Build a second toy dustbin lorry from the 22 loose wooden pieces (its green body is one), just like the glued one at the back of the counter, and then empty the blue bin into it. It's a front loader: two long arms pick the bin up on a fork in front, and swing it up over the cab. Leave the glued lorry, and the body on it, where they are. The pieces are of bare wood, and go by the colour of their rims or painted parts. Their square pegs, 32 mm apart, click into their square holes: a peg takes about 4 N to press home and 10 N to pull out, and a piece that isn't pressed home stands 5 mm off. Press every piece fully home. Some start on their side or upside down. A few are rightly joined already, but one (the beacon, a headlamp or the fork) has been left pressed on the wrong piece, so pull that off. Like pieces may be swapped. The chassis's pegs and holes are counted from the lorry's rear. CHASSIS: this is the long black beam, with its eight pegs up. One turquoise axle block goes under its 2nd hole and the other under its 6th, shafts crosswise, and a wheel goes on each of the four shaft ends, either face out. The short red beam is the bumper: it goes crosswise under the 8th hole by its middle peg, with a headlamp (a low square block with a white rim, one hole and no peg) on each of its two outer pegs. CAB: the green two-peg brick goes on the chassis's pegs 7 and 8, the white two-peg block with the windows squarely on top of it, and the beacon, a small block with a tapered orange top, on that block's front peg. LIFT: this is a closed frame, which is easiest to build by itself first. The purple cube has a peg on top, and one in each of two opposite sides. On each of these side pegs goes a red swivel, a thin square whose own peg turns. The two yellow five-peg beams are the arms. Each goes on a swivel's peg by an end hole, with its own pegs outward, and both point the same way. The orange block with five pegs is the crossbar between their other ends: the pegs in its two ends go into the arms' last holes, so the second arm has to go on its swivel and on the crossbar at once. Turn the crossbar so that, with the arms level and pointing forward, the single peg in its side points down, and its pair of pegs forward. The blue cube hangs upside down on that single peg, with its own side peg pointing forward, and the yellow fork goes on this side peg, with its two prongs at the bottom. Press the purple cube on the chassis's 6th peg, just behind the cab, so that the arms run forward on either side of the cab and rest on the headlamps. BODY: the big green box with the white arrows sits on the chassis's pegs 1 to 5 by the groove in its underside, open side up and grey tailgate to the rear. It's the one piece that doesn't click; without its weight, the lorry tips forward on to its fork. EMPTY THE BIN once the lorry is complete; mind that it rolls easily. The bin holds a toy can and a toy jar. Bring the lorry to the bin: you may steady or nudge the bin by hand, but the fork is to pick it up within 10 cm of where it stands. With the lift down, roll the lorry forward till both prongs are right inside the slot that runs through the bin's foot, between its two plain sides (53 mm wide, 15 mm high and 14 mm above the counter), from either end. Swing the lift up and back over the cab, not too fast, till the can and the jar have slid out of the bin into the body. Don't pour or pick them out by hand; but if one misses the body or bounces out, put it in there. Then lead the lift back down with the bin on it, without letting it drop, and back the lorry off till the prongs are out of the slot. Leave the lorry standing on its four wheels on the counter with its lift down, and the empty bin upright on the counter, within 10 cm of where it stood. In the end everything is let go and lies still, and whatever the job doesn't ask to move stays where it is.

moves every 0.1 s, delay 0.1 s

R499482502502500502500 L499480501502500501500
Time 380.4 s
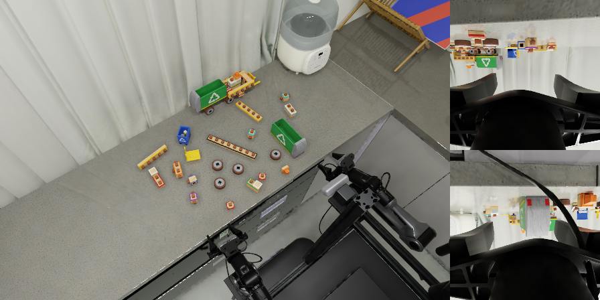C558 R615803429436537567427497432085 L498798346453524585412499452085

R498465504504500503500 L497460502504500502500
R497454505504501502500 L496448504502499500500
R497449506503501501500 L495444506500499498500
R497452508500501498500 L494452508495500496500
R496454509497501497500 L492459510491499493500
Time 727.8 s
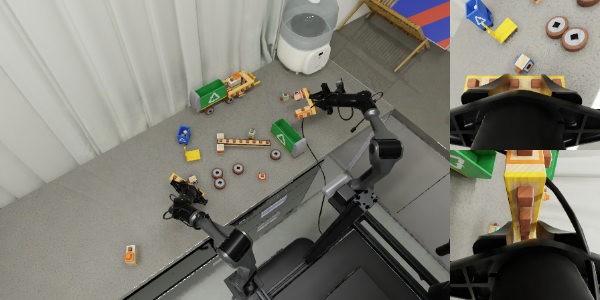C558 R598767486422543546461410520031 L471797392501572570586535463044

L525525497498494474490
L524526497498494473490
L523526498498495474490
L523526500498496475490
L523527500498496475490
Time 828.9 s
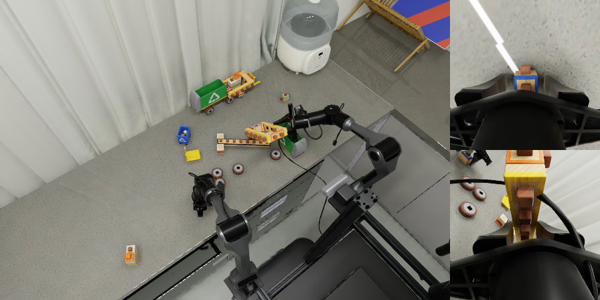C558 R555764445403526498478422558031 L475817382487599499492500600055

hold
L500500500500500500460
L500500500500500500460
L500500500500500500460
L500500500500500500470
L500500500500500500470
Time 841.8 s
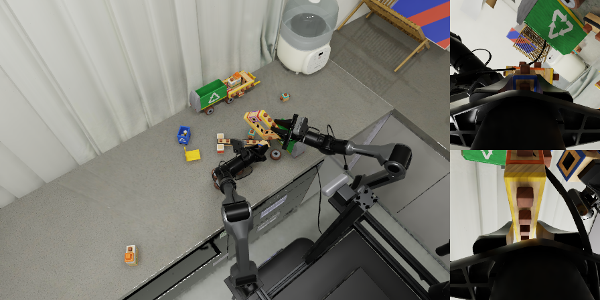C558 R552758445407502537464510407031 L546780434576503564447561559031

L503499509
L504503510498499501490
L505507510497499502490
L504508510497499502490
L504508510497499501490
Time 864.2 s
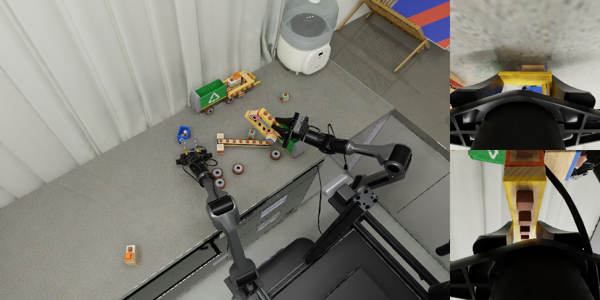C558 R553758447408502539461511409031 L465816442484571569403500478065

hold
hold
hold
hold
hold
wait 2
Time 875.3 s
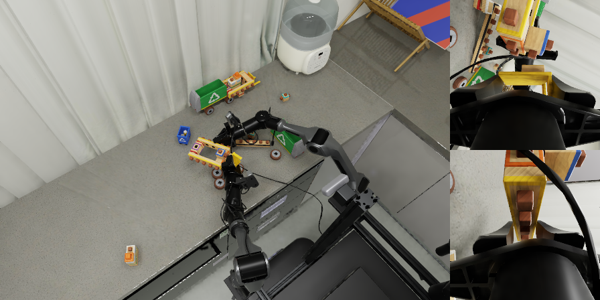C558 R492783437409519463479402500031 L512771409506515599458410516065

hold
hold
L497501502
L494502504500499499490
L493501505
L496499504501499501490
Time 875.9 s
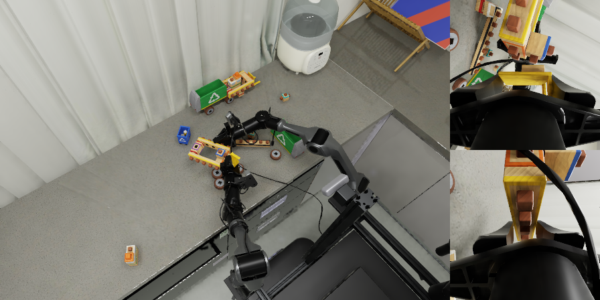C558 R492783437409519463479402500031 L510773410504516599456412516065

L496497505
L495495505
L494495505
L497493504
L499494503
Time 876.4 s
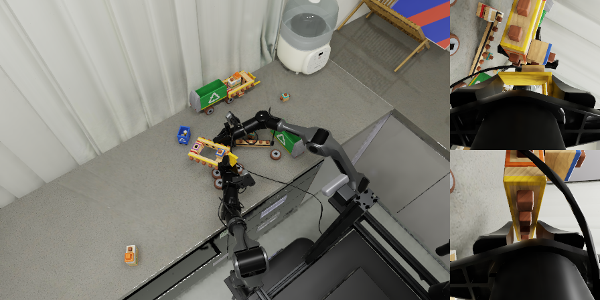C558 R492784438409519463479402501031 L509774411504515599456411516065

L500495502
L500495502
L500495502
L500495502
L500496501
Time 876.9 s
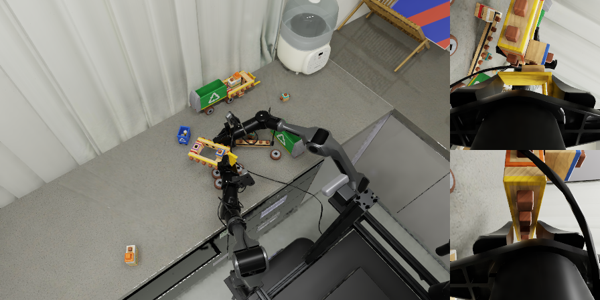C558 R492784438409519463479402501031 L508773411503515599457411515065

L500498501
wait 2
L502501501
L503502503
L503504504
L503504504
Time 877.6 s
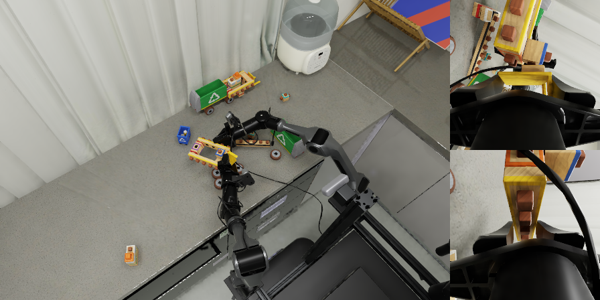C558 R492784438409519463479402501031 L509773412504515599458411515065

L503504504
L503504504
L503504504
L503505504
L503505503
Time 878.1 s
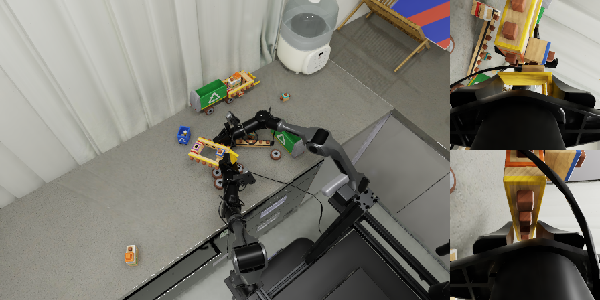C558 R492784438409519464479402500031 L510774414504514599458410514065

R499498498 L503505502
R499498499 L502505502501495503490
R500498499 L502506503502491506490
R499498498 L501507503502487510490
R499499497 L500508502502486511490
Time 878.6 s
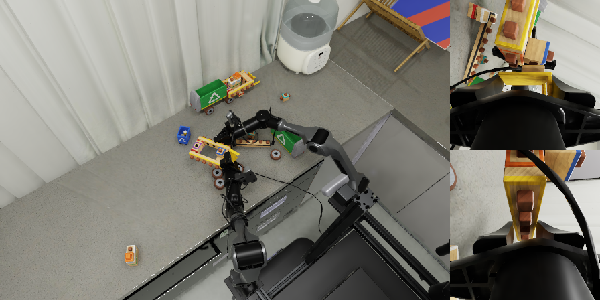C558 R492784439409520464479402501031 L510774415495511599461408508065

R499499496 L500508502502485511490
R499499495 L500508501502485511490
R499499495 L500509501501485511490
R499499495 L501508501501486511490
R500499495 L501507501503490506490
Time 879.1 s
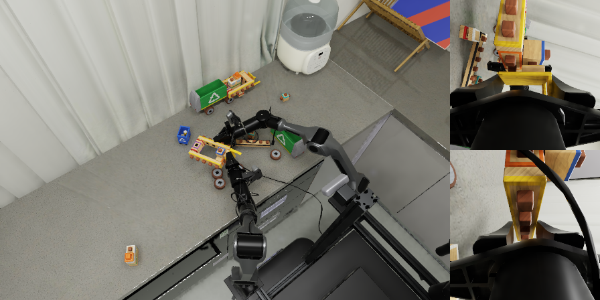C558 R492784439408520465479402500031 L509775416473504596475403497065

R500498496 L501506502506495500490
R500498497 L500503500498500502490
R501498496 L498501498489503505490
R501497496 L500502498488504506490
R501498498 L500501498495503502490
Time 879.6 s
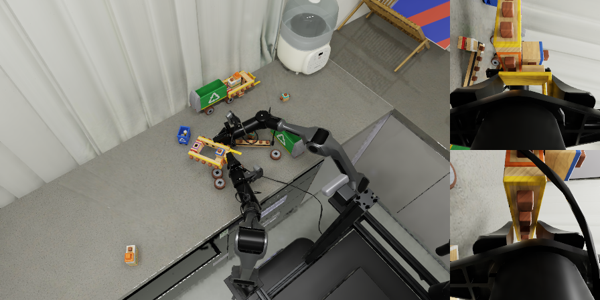C558 R492784438409520464479402501031 L508775416469505595481402499065

R501498501 L501500498502502498490
R501498501 L501501498503502498490
R501498501 L501502498
R501499501 L501502499
hold
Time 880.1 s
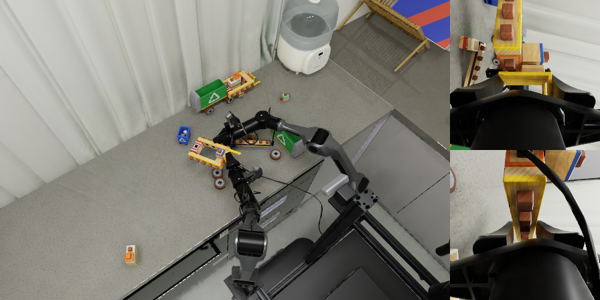C558 R492784438409520464479402501031 L508775416469504595478402497065

R501499501
hold
hold
hold
hold
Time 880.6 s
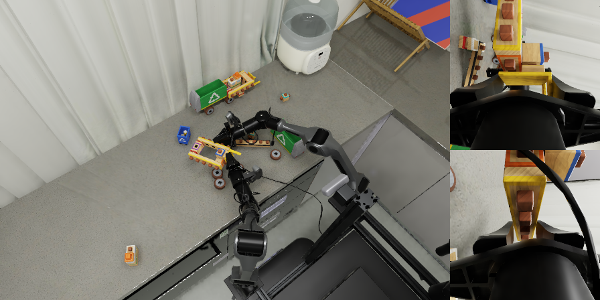C558 R492784438409519464479402500031 L508775416470503595479402497065

hold
hold
R502499495499497500490 L494503499501497498490
R504497489499494500490 L488505499504495495490
R506496484499492500490 L486506498505493493490
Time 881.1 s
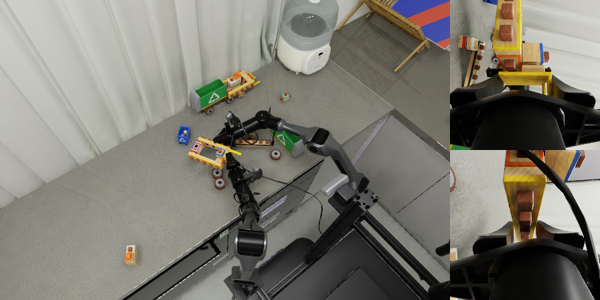C558 R492784438409519464479402500031 L509775416470502595479402495065

R507495479499490501490 L483507497506492492490
R506495479499491501490 L483508497501493497490
R505495478498491500490 L482507496498494502490
R504495478498491500490 L481505496492493500490
R504494478498491500490 L481503496487491497490
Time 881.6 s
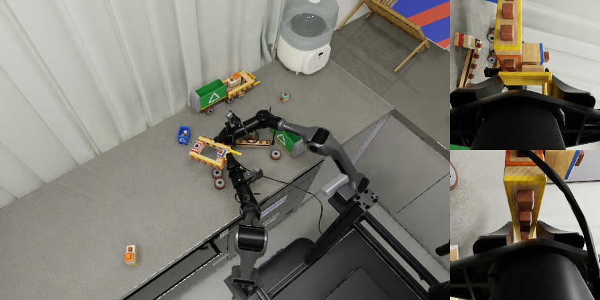C558 R493784439409519463479402500031 L509776416469501595480402494065

R504494479498492500490 L481504496487497497490
R504494480498492501490 L483504496489503498490
R504494481500492501490 L483506497496499498490
R504495483501492501490 L485508498501494498490
R503496483501493501490 L486509498504491498490
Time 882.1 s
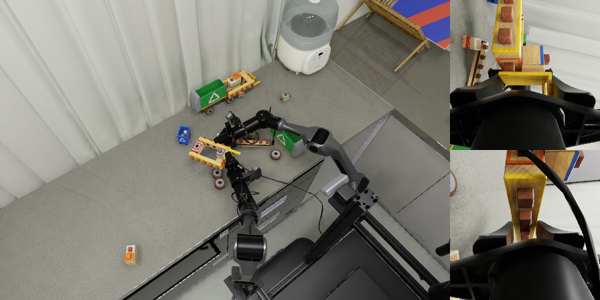C558 R493784438409519462479402502031 L508775416472508596478402501065

R503495483501493501490 L485508498505491497490
R500497490500497500490 L489505498503495498490
R498499495499500500490 L493502499500498500490
R497498495 L493501499
R496499500498502500490 L496500500500499501490
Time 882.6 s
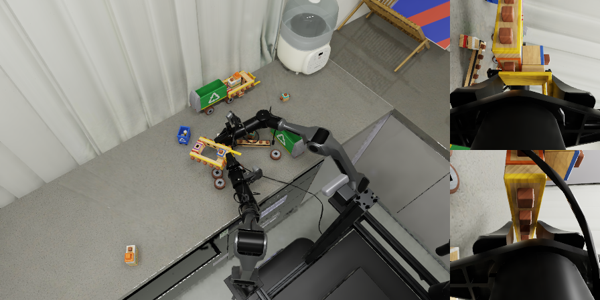C558 R493784438410519462479402499031 L509776416471504596478402497065

R495500504498504499490 L499499501501500501490
R494501507499505499490 L501498501502500501490
R494502509498506499490 L503497501503501501490
R493502511498507499490 L505496501503501501490
R492503514499508499490 L507495502503502501490
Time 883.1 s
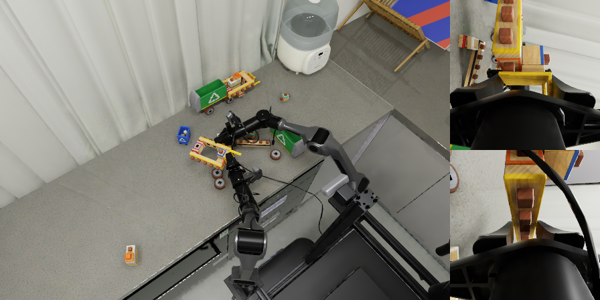C558 R493784438410519462479402499031 L509776416471502596479402496065

R492503515498509499490 L507495502503502501490
R493503514498509499490 L506496501499502505490
R493504514498508499490 L505497501494502508490
R493504514498508499490 L505496501496502505490
R493504514498508499490 L506496501499502500490
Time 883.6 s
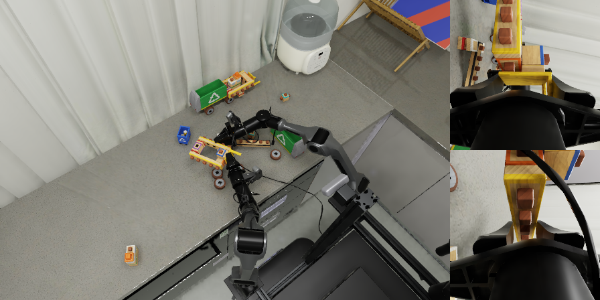C558 R493783438409519462480402499031 L508776416471503596482402497065

R494505515499508499490 L506497502
R494505515499508499490 L506497502
R494505515499508499490 L507497502
R496505515499507499490 L508497502
R497504513499506499490 L509497502500503501490
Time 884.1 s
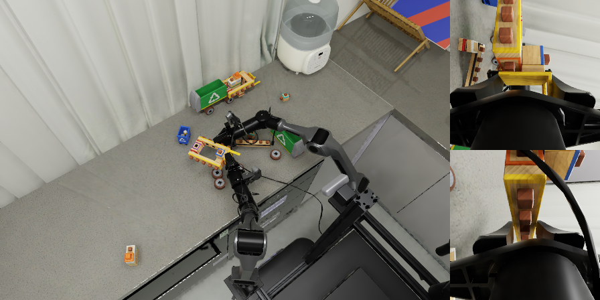C558 R492783438409519464480402499031 L507776416470503595480402497065

R498504511499505499490 L509497503500503501490
R498504510499504499490 L509497502500503501490
R499504509499504499490 L509497502500503501490
R499503509499503499490 L509498502500503501490
R499503508499503499490 L509498501500503501490
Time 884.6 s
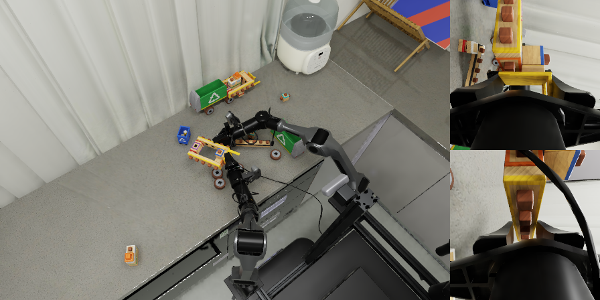C558 R491784438408519465480402500031 L507775416470503595481402497065

R499503508500503499490 L508498501
R499503508 L508498501
R499503508 L508498501
R499503508 L508498501
R499503508 L508498501
R499503508 L508498501
R499503508 L508499501
R499503508 L508499501
R499503508 L508498501
R499503508 L508498501500503501521
R499503507 L508499501500503501521
R499503507 L508498500500503501516
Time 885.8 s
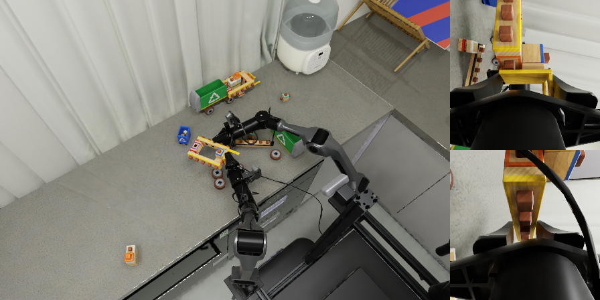C558 R490785442406520472478403504031 L512775417476503597482402499083

R503501498502497501490 L494499498
R504498489503493501490 L487499497501496499500
R503497488503493501490 L488499498501496499500
R502498490502495501490 L490500498501496499500
R501499494502497500490 L494500498
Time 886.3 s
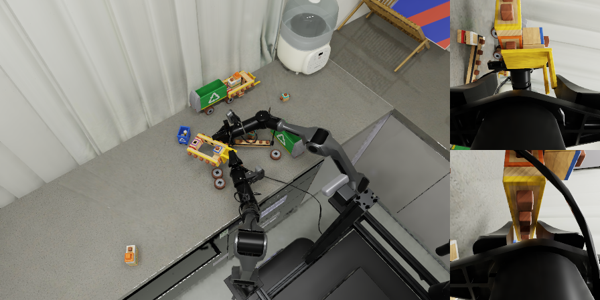C558 R491784442407519469479402503031 L511775417475503597482402499084

R501500497 L495499499
R500500498 L497500499
hold
hold
hold
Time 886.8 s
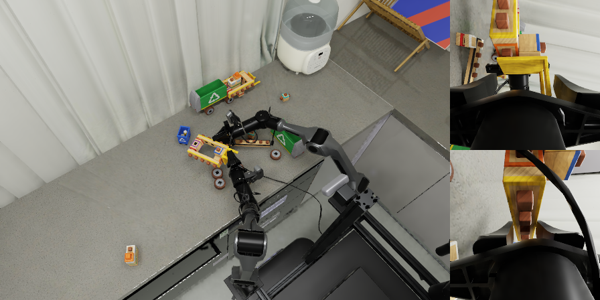C558 R491784441407520468479402501031 L510774417473502596482402497084

hold
hold
hold
hold
L503495493
L505489485
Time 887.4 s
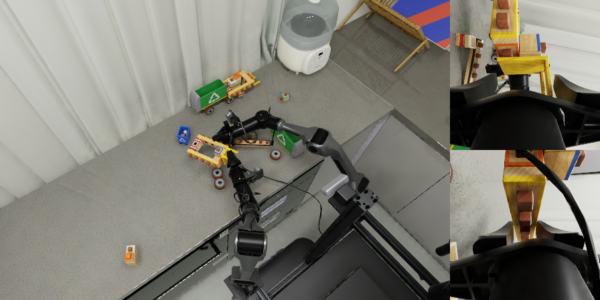C558 R491784441407520468479402501031 L510774415472502596482402497084

L507483478
L509482476
L496494476497498499500
L482506476497495499500
L481512482497495499500
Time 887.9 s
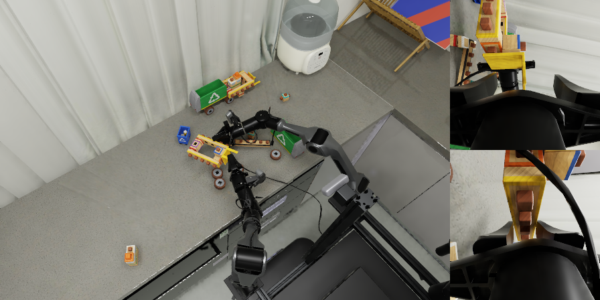C558 R491784441407520468479402501031 L508768405468501595482402495084

L477518488497495499500
L472521491499493499500
L474520494500494500500
R506500498493503497490 L486514498
R512499497487507493490 L497508501
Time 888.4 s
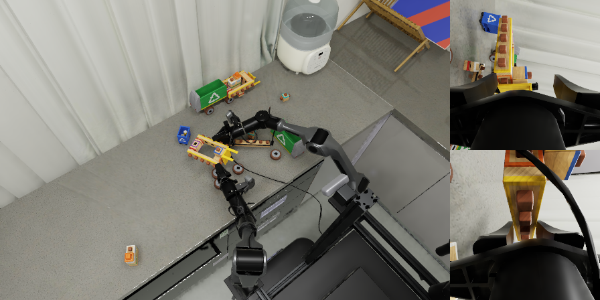C558 R491785441407520468478403503031 L497774401458502591482402494084

R520498494483509490490 L502505503
R525495493481511490490 L503505503
R530494491481511490490 L503505503
R533495491481511489490 L503505502
R535497491480511489490 L502504502
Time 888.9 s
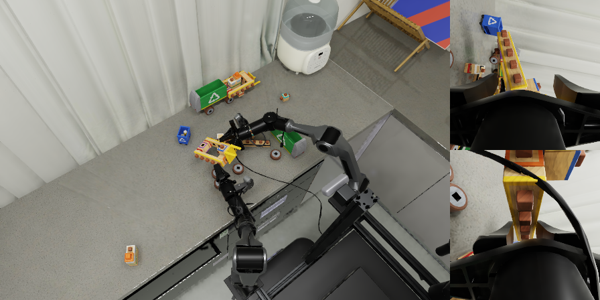C558 R502782437407527475466411530031 L497774401459502591482402494084

R536499491480511488490 L501503501
R538502492481511488490
R538505493481511487490
R539506493481511487490
R539508493481511486490
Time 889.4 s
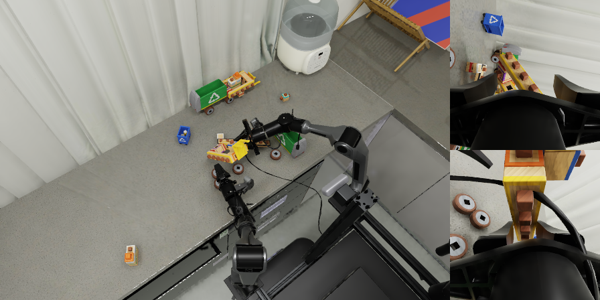C558 R517777431408534481461428557031 L497775402460502591482402495084

R539509493481510486490
R538511494481510485490
R537512493480510485490
R533514493481509486490
R525516495486507489490
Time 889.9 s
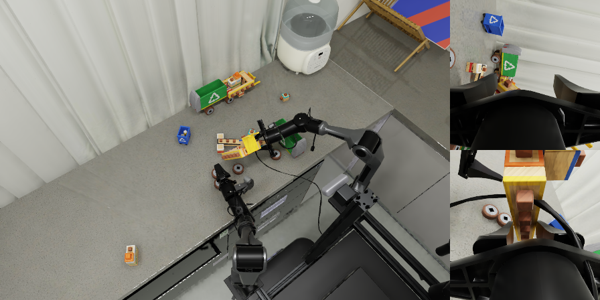C558 R532774427411543484462450578031 L497775402460502591482402495084

R520517497488506489490
R517518499488506489490
R516519500489506490490
R514520501490505491490
R510521503492504492490
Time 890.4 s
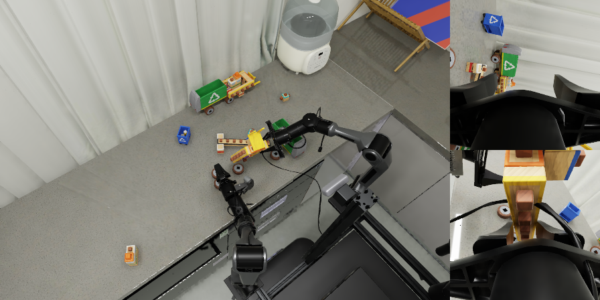C558 R539772424413547484465465587031 L497775402460502591482402495084

R508521504492504491490
R508521504491505490490
R509520504489506490490
R509519504489506490490
R506520505491505492490
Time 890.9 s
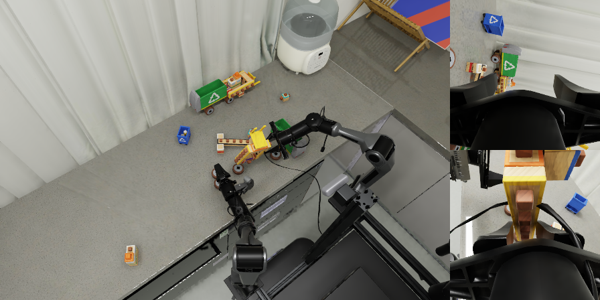C558 R543771423416551483468477592031 L497775402460502591482402495084

R503521506495503493490
R501522507497502494490
R500522508498502495490
R500521508498502495490
R500521508498502495490
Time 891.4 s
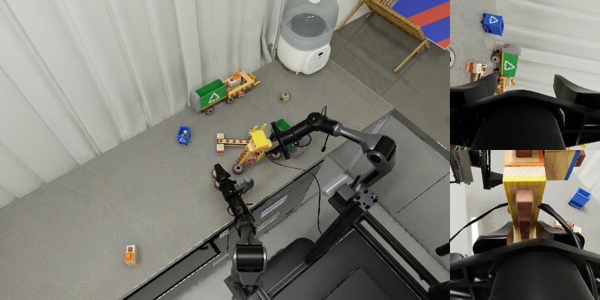C558 R544772423416552483468479592031 L497775402460502591482402495084

R499519507498502496490
R499515505498501496490
R499510503
R499504502
hold
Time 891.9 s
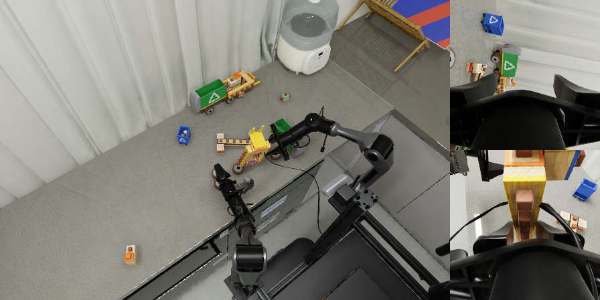C558 R544777424419556482468483593031 L497775402460502591482402495084

hold
hold
hold
L508498487500504502476
L515496474501508505476
L517494472502509506488
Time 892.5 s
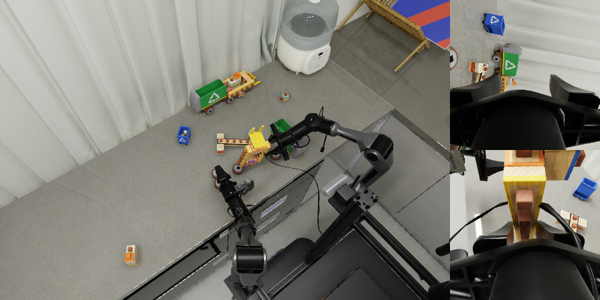C558 R544777424419556482468483593031 L499775398463502593484401496061

L525489477503511508500
L532485482504513510500
L527487488503511508500
L531487493503512509500
L536486497503513510500
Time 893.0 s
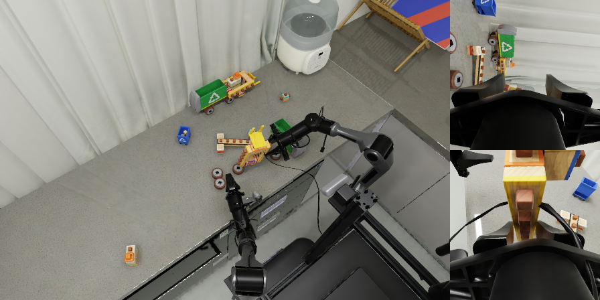C558 R544777424419556482468483593031 L510771391478495597494400494060

L530489498502510508500
L531489502502511509500
L535488506502512510500
L529489507502510508500
L529485512503511508500
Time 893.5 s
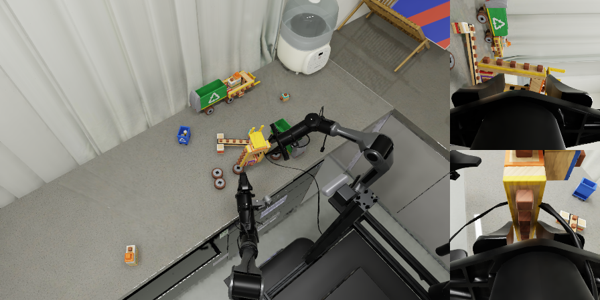C558 R544777424419556482468483593031 L523767391497492600505400492060

L527485517504511508500
L527486518504511508500
L519489520503508506500
L511490519503505504500
L505491518503504502500
